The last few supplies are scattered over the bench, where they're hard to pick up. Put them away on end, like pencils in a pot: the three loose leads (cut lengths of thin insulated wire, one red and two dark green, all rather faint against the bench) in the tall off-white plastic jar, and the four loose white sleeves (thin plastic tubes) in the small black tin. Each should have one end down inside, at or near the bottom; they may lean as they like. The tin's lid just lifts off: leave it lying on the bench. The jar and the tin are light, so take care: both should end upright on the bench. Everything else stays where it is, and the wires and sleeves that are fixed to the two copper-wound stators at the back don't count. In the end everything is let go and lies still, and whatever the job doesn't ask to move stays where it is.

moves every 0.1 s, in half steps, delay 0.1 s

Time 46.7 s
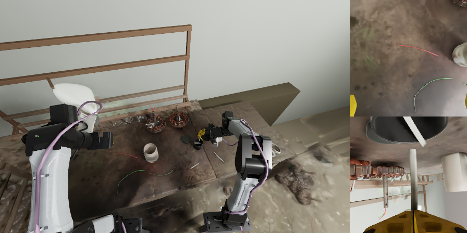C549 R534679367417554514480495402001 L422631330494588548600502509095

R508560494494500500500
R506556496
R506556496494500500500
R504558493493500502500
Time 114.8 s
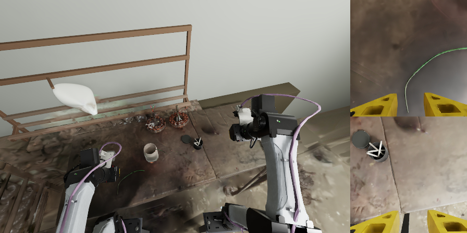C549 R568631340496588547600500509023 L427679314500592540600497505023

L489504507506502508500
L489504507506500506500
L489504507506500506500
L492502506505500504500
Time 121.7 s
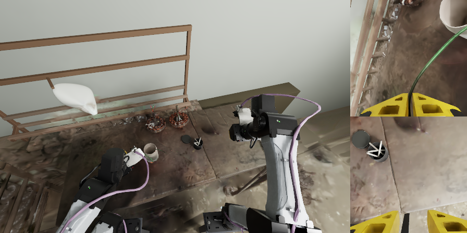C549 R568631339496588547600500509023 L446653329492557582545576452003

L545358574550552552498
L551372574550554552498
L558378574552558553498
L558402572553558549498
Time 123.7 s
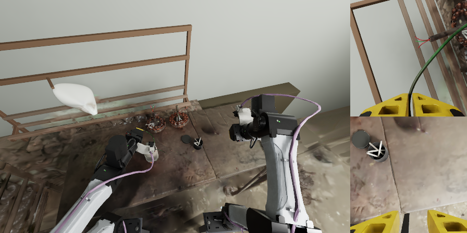C549 R568631339496588547600500509023 L461641350522525594474595481003

L500488500
L500490500
L500492500
hold
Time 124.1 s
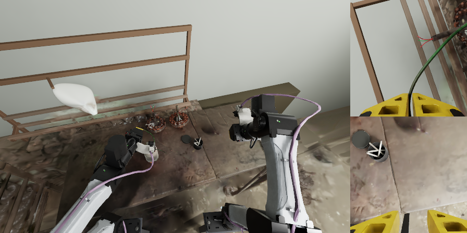C549 R568631339496588547600500509023 L461640350522523595475595483003

hold
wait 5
L488520498
L476536496
L466554495
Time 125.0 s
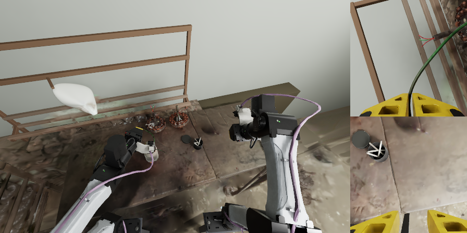C549 R568631339496588547600500509023 L460640351521522595475595483003

L467570491
L486584491
L505590491
L513566494
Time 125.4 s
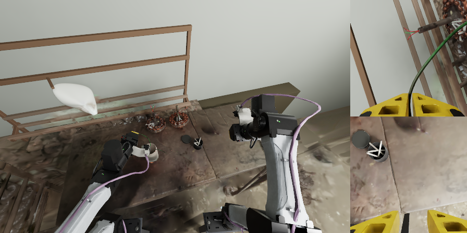C549 R568631339496588547600500509023 L455651349520524595475595481003

L516568495
L518566496
L521576492
L515562494
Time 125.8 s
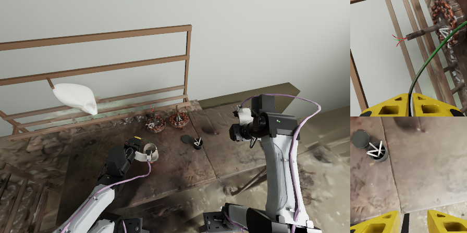C549 R568631339496588547600500509023 L457660349522524595475595482003

L509546497
L508534496
L509542492
L507546492
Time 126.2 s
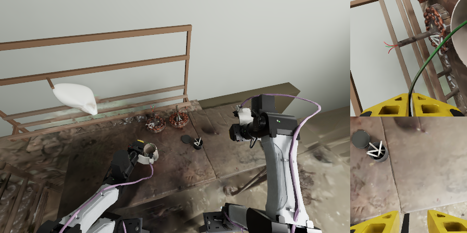C549 R568631339496588547600500509023 L459667349522523595474595483003

L505540491
L505536491
L505536491
L506538489
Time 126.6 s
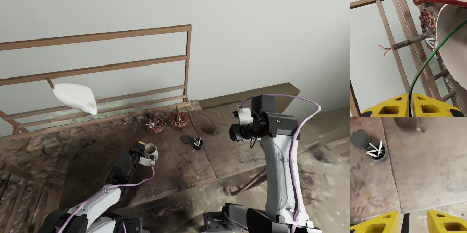C549 R568631339496588547600500509023 L459670349522522595474595484003

L504538489
L504534489
L501528490
L501524490
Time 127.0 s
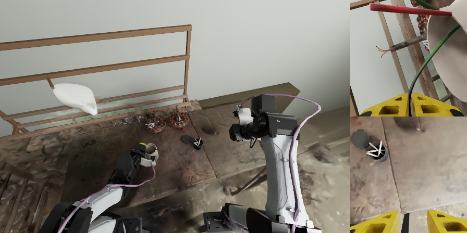C549 R568631339496588547600500509023 L460672349522522595474595484003

L500524487494498498499
L500526487492498497499
L500528487492498497499
L501524490494498498499
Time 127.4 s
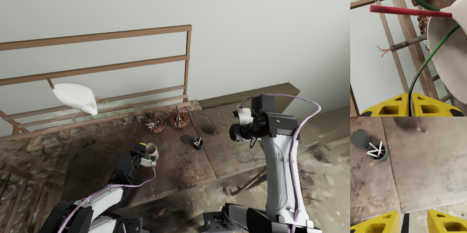C549 R568631339496588547600500509023 L460673348522522595475595484003

L500516494
L501508496
hold
hold
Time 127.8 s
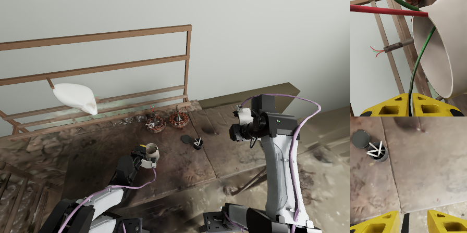C549 R568631339496588547600500509023 L460675347521523595475595482003

hold
L500498500500502500514
L500494500500502500513
L500494500500502500509
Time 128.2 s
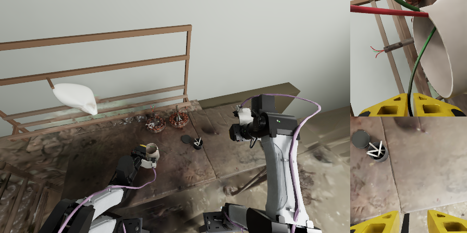C549 R568631339496588547600500509023 L460675347521523595476595482010

L500496500
L500496500
L500496500
L500496500
L503496499
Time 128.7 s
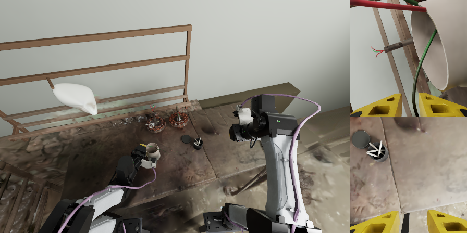C549 R568631339496588547600500509023 L460675347521523595476595482014

L503496499
hold
hold
hold
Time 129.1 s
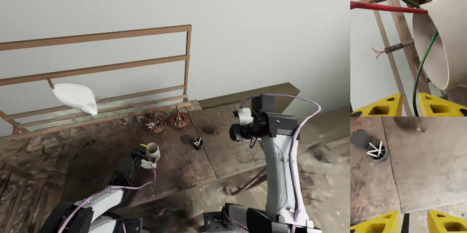C549 R568631339496588547600500509023 L460674347522524595475595482014

L499496502
L499496502
L499496502
L499496504
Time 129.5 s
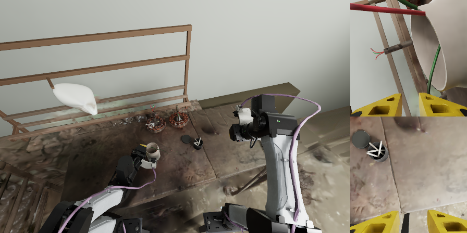C549 R568631339496588547600500509023 L460675347522524595475595481014

L499496504
L499496504
L499496504
L499496504
L499496502
hold
L494492481
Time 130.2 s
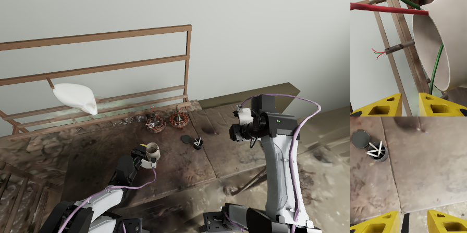C549 R568631339496588547600500509023 L460674347522524595475595482014

L488486460
L485472438
L481476422493498502500
L480476413484498503500
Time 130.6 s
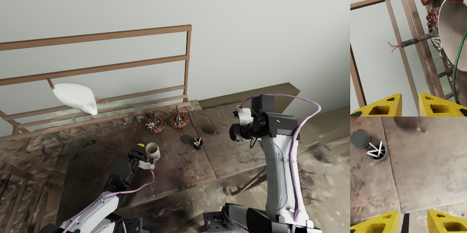C549 R568631339496588547600500509023 L459664342523515596477597490014

L479476411477498505500
L485506438472498508500
L492532468472498508500
L497566489470498509500
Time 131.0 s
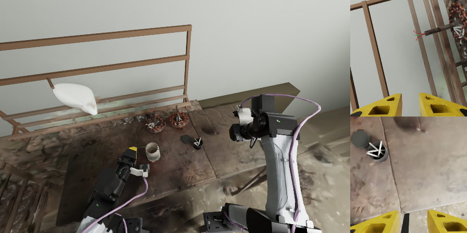C549 R568631339496588547600500509023 L456650331523509597479598495014

L498566493473498506500
L499544496484498505500
L499532496489498503500
L501524498493500502500
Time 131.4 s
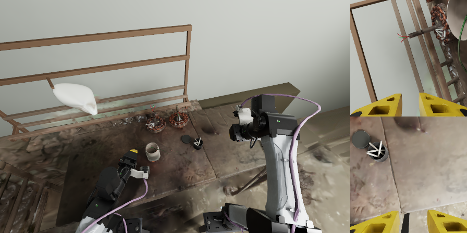C549 R568631339496588547600500509023 L456656330522520596476596485014

L499516497
L500512500
L500508500
hold
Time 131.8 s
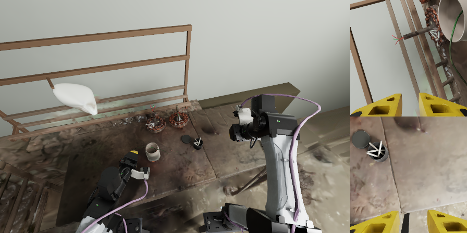C549 R568631339496588547600500509023 L456658330521522595475595483014

hold
hold
hold
hold
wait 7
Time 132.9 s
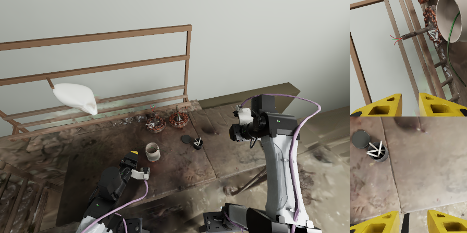C549 R568631339496588547600500509023 L456659330521523595475595483014

hold
hold
hold
hold
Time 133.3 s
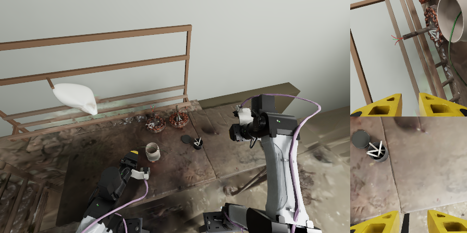C549 R568631339496588547600500509023 L456658330521522595475595483014

hold
hold
hold
hold
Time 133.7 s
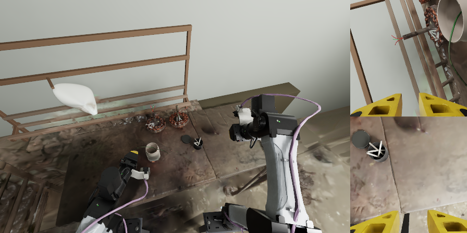C549 R568631339496588547600500509023 L456658330521522595475595483014

done
